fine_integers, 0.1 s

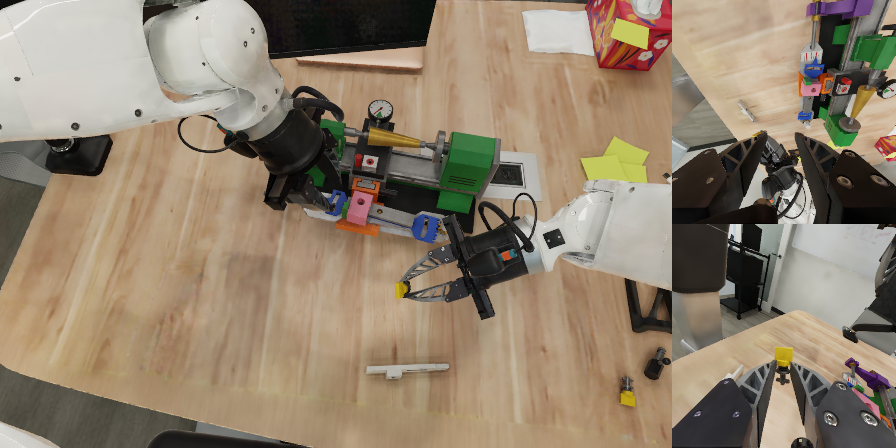R 330 -92 166, -29 85 -44, 84 45 31, 17. L 402 31 281, -1 -46 -89, 98 -18 9, 35. Camera 81 -15 802, 47 6 -88, 13 -99 0
33044,-9174,16612,-9322,-19711,-9657,1659,40201,3066,28064,21213,17344,-4334,3533

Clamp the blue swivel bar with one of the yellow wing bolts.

34502,-7072,18227,-10961,-17634,-10302,128,40210,3078,28048,21212,17325,-4326,3578
